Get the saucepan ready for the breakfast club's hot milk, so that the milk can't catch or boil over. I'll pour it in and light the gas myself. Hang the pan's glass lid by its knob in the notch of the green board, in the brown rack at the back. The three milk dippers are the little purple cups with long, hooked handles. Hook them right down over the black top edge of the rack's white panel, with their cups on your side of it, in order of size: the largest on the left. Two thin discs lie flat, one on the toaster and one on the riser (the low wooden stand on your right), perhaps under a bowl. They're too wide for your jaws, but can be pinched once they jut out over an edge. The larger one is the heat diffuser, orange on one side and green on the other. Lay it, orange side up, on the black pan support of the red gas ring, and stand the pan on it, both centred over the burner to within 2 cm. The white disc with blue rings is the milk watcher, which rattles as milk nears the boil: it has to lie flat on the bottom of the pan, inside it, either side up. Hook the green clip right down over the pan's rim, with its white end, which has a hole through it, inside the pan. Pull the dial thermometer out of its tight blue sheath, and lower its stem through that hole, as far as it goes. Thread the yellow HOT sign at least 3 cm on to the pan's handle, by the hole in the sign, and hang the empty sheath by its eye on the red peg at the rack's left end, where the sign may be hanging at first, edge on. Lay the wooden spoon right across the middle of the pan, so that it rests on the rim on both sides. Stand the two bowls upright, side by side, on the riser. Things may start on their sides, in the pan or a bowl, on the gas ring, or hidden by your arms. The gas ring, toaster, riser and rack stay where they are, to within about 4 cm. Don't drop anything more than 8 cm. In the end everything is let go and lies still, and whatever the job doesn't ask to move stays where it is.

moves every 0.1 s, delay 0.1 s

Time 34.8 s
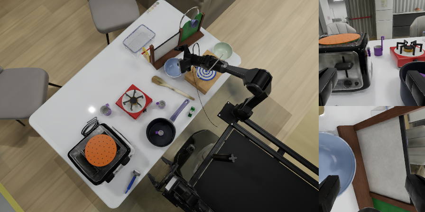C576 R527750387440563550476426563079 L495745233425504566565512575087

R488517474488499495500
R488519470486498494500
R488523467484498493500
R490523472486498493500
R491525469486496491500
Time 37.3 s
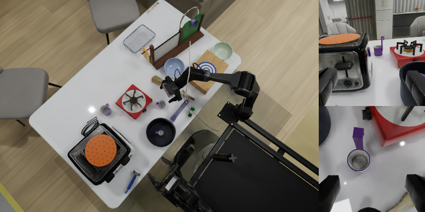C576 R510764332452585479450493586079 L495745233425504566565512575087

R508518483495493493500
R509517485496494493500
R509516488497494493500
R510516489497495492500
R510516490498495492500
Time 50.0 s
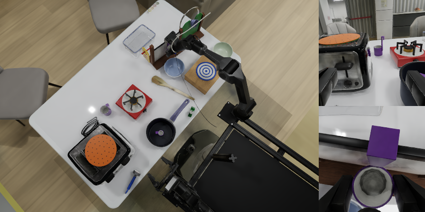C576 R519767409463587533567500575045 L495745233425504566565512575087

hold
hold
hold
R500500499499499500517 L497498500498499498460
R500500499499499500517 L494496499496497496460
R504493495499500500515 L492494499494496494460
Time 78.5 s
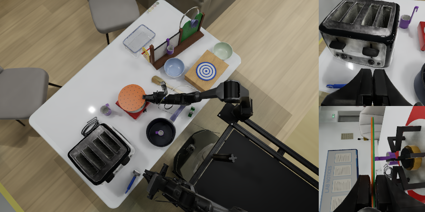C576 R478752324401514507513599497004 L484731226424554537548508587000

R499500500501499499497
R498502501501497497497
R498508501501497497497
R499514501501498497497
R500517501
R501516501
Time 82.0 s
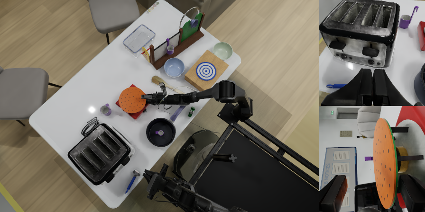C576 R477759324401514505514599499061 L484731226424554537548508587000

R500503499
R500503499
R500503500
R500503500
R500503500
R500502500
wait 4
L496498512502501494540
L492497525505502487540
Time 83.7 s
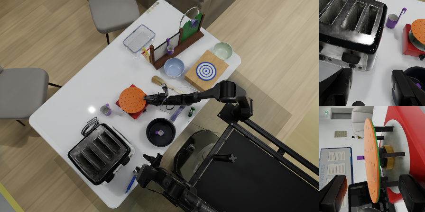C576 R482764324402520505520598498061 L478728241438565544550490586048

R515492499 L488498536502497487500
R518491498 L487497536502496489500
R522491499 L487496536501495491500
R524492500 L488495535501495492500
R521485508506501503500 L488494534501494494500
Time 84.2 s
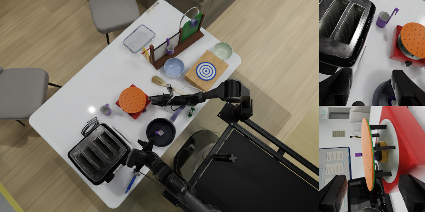C576 R490763323402521504521598498061 L472727259447573544544480587048

R519477515510502503500 L488494534501493496500
R516473519513502503500 L488492532501493497500
R515475521515502502500 L487492531501492498500
R515481519517502499500 L486490531502491500500
R514486517518501496500 L487490529502491501500
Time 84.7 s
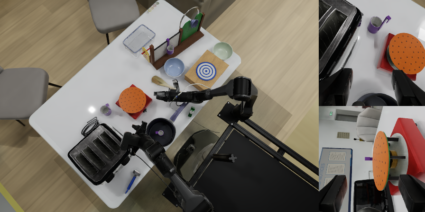C576 R496754329402516509517598509061 L466727275448575541537476590048

R515489515518501494500 L485490528502489502500
R516491515518501493500 L483490527502488503500
R516494514517501493500 L483490524503488503500
R518496514517501491500 L480491522503486504500
R520497514517501490500 L477491520503485506500
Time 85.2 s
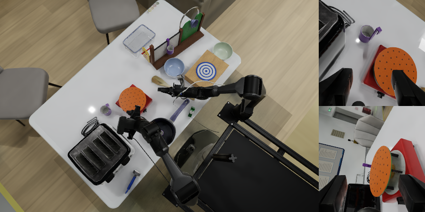C576 R502747335403520515523593529061 L460729292444574537524472593048

R520499513516501489500 L477490516503485506500
R523501513515501488500 L474490512503484508500
R526503514515501487500 L470489509503482510500
R526504513514501487500 L471486506503483511500
R528505513514500486500 L467485502503483513500
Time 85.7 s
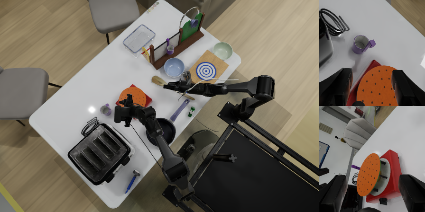C576 R513743340407529522536580547061 L448737307434570527506469595048

R531506513514500484500 L464483500503483515500
R530508512512500485500 L465480496503483515500
R534509512513501483500 L477473489502487513500
R538510513513501482500 L489466483501492510500
R534511512511501483500 L496459480501495508500
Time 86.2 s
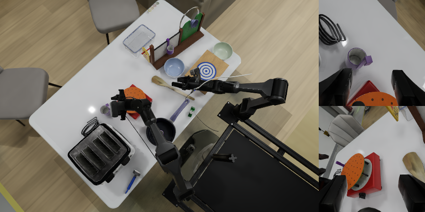C576 R526741344413540528548563560061 L438745313425563519496467594048

R536512512509501483500 L497456480501495508500
R539512511510500482500 L497456480501496508500
R540512511510499482500 L497456480501496508500
R541513511510499482500 L498460482501496507500
R542514510508499482500 L499469486501497505500
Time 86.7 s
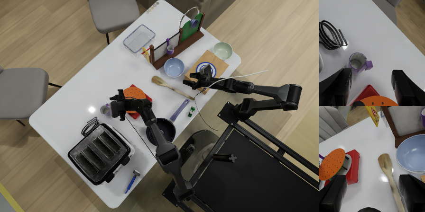C576 R540738348420549535558546567061 L437740311422560517496467594048

R543514508507499481500 L500482491500498502500
R542511506508499483500 L500492497
R542508505508499484500
R542506505509500485500
R531509504506500487500
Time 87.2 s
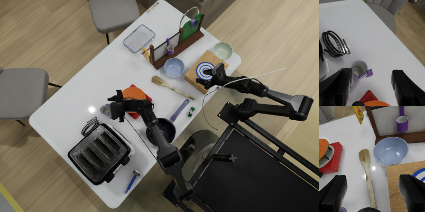C576 R559735350427554542563527573061 L437733308420558515494466594048

R531509503505501487500 L500502501
R534508503507501486500 L500502501
R536507503508501486500 L501502501
R528510504506500487500 L500502501
R523512504504501488500 L500502501
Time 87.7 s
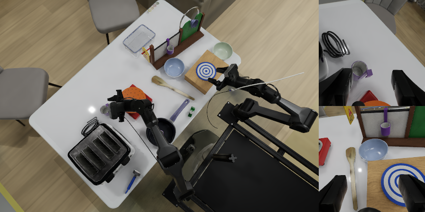C576 R575729350433553552565508575061 L437733308420558516494466594048

R518512502502501489500 L500502500
R515512501501501490500 L500503500
R513513503500501490500 L500503500
R511513505500501491500 L500503500
R508514505499501491500 L500503500
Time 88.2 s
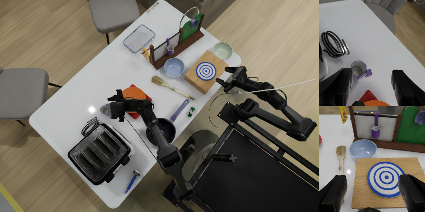C576 R582727348436550558566499575061 L437733308420558516494466594048

R504514504497501493500 L500502500
R503515504496501493500
R504515505496501493500
R504515505496501493500
R500516505495500494500
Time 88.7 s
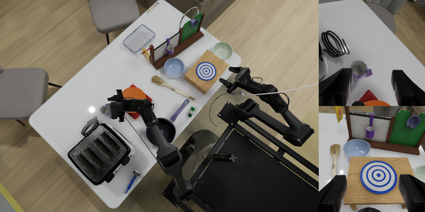C576 R587725348439549562567491573061 L437733308420558516494466594048

R497516505493500495500
R495517505492500495500
R494517505492500496500
R494516505492500496500
R494516506492500496500
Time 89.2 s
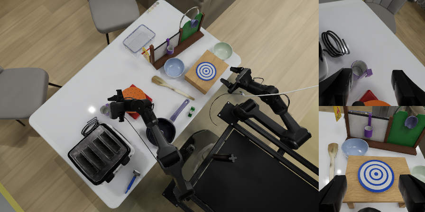C576 R588726348439549562567490574061 L437733308420558516494467594048

R495515506493500496500
R496512504495500497500
R498507502496500498500
R499503501
hold
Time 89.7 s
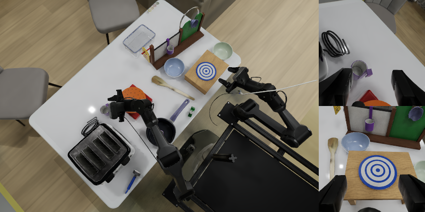C576 R586729349441555559567492574061 L437733308420558516494467594048

hold
R500498500
R500498500
R500498500
R500498500
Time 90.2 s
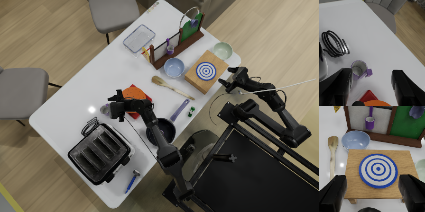C576 R586730349441556559567493574061 L437733308420558516494467594048

hold
hold
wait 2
L497510503
L494520506499501498500
L491529510499501497500
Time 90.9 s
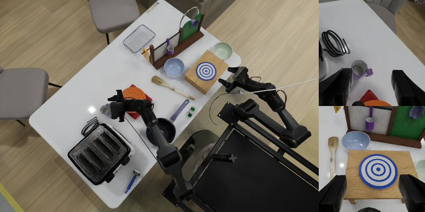C576 R586729349441555559567493574061 L437735308420558515494467594048

L488531513499502497500
L487530514500502498500
L486526513500502498500
L486524513
L486522512501502498500
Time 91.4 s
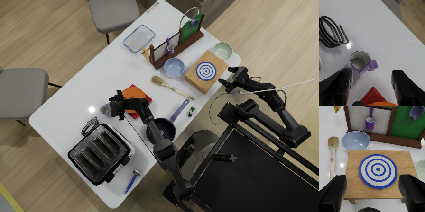C576 R586729349441555559567493574061 L434750313424563514494471595048

L489513509
L488507507
L487503506
L488499505
L487498504
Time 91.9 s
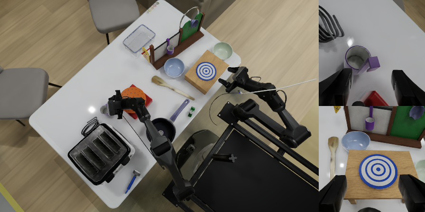C576 R586729349441555559567493574061 L431760316426565514494472596048

L488496504
L488494504502502501500
L489494503
L491492502
L493490501503501502500
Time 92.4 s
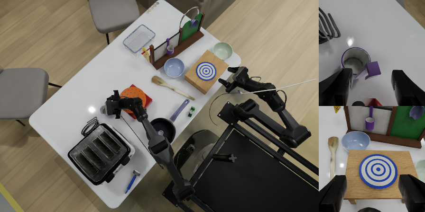C576 R586729349441555559567493574061 L427764317426566514494473596048

L495489501503501502500
L496488501503501502500
L496488501
L496488500
L496488500
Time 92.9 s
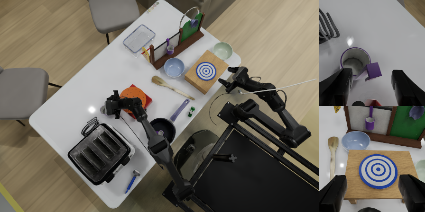C576 R586729349441555559567493574061 L427764318426566515495473596048

L496490500
L497491500
L498493500
L499495500
L499495500500500501500
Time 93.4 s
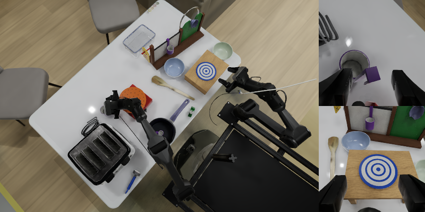C576 R586729349441555559567493574061 L426763318426565516496471596048

L500497500
L500498500
L500499500
hold
L500500500
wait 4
R494499497501494496525 L500500500499500500460
R488498493501487492525 L500500500499500500460
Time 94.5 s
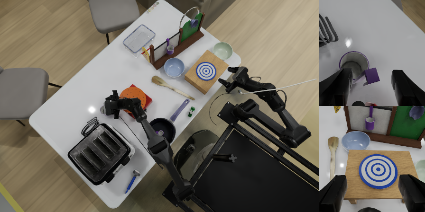C576 R586729349441555559566492574067 L426763317425564516496471596041

R482498490501482489514 L500491500500500500467
R480499488501479488500 L500484500500500500480
R479500487501478489500 L502475501500501500487
R479500486501478490500 L501467501500502501487
R481501486501479491500 L503460503499506502487
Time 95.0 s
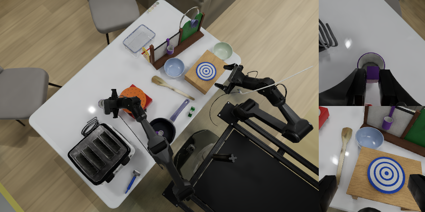C576 R579727346436563544542482589086 L425755318424563517496471596014

R483501486500481493500 L505457504498509504490
R485501487500483494500 L505459504498510504490
R485500485500482494500 L510456505496514505490
R484500484500481494500 L514451506495518506490
R487501485500484496500 L513459505496516505490
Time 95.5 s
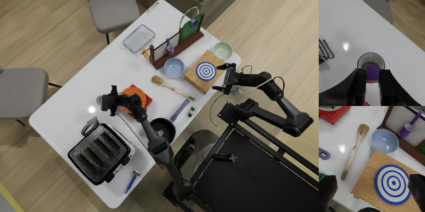C576 R573726343433568532521476595086 L427743319425562522509476597014

R486500484500482496500 L518464507495518504490
R484499482500480496500 L522470509494521503490
R482498479500476496500 L528476511492525502490
R481498478500475496500 L532477513492526502490
R482498476501474497500 L534481514493527501490
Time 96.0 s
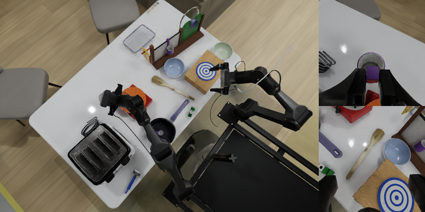C576 R566725339431571515491472595086 L436730318431564534536490593014

R482497476501474498500 L535486514493527501490
R483497475500474499500 L538491514494527500490
R484496474500473500500 L540493515495527500490
R484496475500473500500 L542495516497528499490
R483497477500474500500 L543495517498528499490
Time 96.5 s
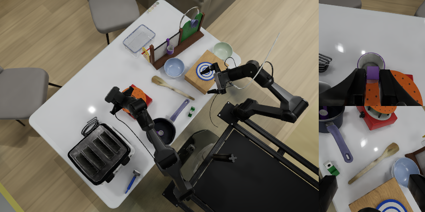C576 R557724336432573497461467586086 L448728318445571544564502577014

R483499478500474501500 L543496517499528499490
R483500479500474502500 L544497517499528500490
R484500479500474502500 L546498517501528500490
R484500479500474503500 L547499516502528499490
R491498479498481502500 L547499516503528499490
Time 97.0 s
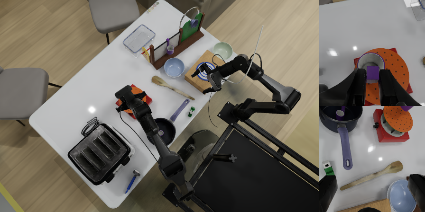C576 R548725335434573482438461568086 L463728317462576553586508550014

R498497479496488501500 L548498516504528498490
R504495479495493501500 L549498516505527498490
R506494479494495500500 L550499516506527498490
R506494480494495500500 L550499516508526498490
R506494480494495500500 L550500515509526498490
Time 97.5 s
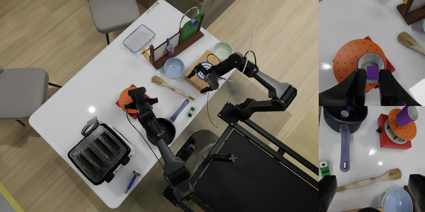C576 R546726334435573477434460563086 L479729317482578560598511516014

R506495483496496501500 L551499514510526497490
R504496488497497501500 L551499514510525497490
R503498493 L552499513511525496490
R502501497 L553499513512524496490
R501502499 L554499512513524495490
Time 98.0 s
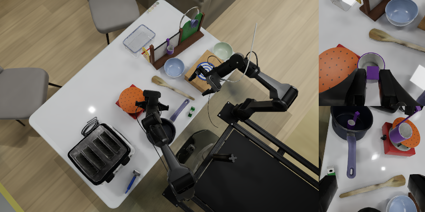C576 R547724329435571472432462562086 L495730315502575567597515480014

L554498511514523495490
L554496508514522496490
L553493505515522498490
L551492503515520498490
L546492504515518497490
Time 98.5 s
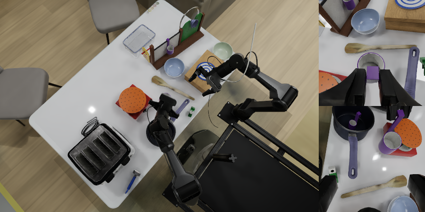C576 R547725329436571472431463562086 L511730312519568571585525454014

L539493506513514495490
L533494507511510494490
L529495508509507492490
L526496508508506491490
L520497510506503489490
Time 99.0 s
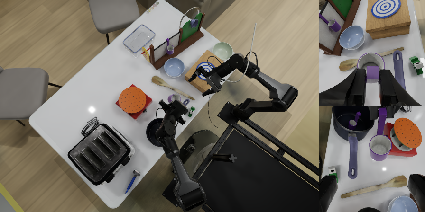C576 R547724329436571472431463562086 L523728309529562573570538440014

L518497511505502489490
L518497511505502489490
L519497510505502489490
L519497510505503489490
L519497510505503489490
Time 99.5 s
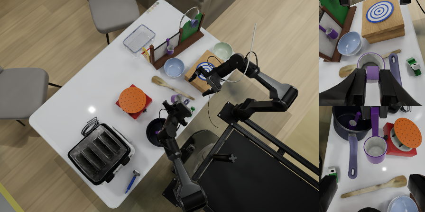C576 R547724329436571472431463562086 L525728308531560574566543438014

L518498511504502488490
L515498512503500487490
L512498513502499487490
L511498513502498486490
L511498513502498486490
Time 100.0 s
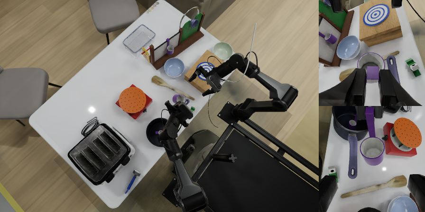C576 R547724329436571472431463562086 L527728307533558574563545437014

L511498513501498486490
L509498512501499488490
L507497509501499489490
L506494507502499492490
L505492505502499494490
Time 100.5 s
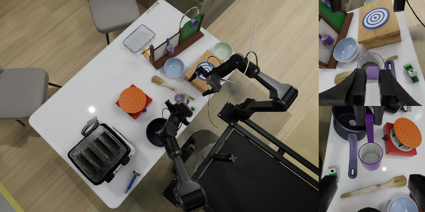C576 R547724329436571472431463562086 L529729310537556575567540437014

L503493503502499496490
L502495501
L501497500
hold
hold
